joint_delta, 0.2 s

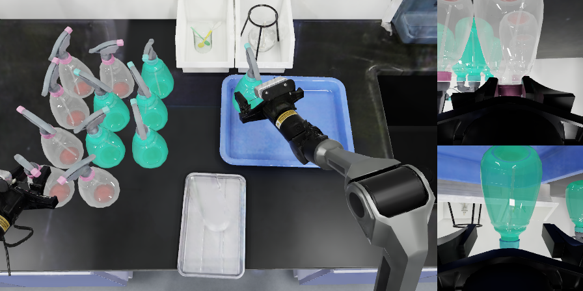R joints 19 120 -64 -14 -33 9, 518 -100 117, 85 40 -33, -43 90 -2, 86. L joints 53 80 -21 84 -55 -40, 291 386 149, 89 -17 -41, 18 98 0, 31. Camera 5 5 860, 44 -1 -90, 0 -100 1

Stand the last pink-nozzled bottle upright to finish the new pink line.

R506555428502527507501 L502533514469490563469
